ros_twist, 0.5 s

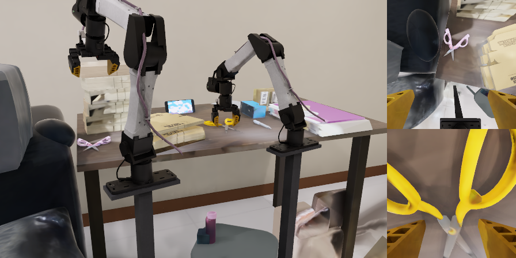R 364 -245 16, -1 0 -100, -41 -91 0, 68. L 270 356 303, 47 0 -88, 0 -100 0, 94. Camera -859 632 433, 83 -48 -28, -50 -86 -1

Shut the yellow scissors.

right_twist: {linear: {x: 0.003, y: -0.001, z: -0.009}, angular: {x: 0.00, y: 0.00, z: 0.00}}
right_gripper: {position: 0.066}
left_twist: {linear: {x: 0.000, y: 0.000, z: 0.000}, angular: {x: 0.00, y: 0.00, z: 0.00}}
left_gripper: {position: 0.094}
